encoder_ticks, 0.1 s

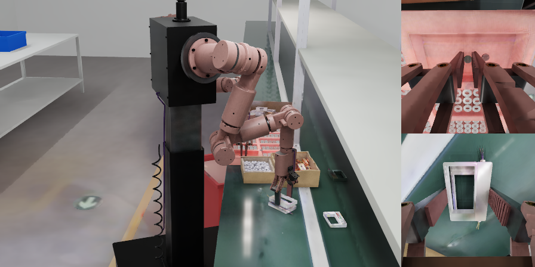R joints -103 111 109 -126 -6 107 54, 289 -324 32, 1 -1 -100, -91 -41 0, 57. L joints -101 -113 145 -88 1 104 38, 313 121 33, 0 -1 -100, -94 33 0, 11. Torso joints 181. Base. Camera -452 -1706 849, 28 90 -34, 96 -29 0
872,3310,3293,618,1977,3261,2659,57,901,763,3701,1048,2055,3231,2478,11,181,0,0,2048

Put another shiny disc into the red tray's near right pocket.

870,3311,3292,619,1977,3258,2660,45,901,763,3701,1048,2055,3230,2478,9,181,0,0,2048
